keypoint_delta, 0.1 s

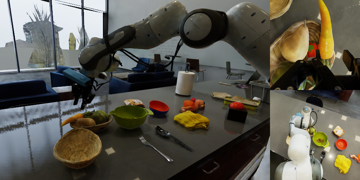R -268 309 751, -28 96 -1, -85 -25 47, 46. Camera 446, 1 27 96, 100 -5 0

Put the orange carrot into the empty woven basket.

R497514504494500486488496493
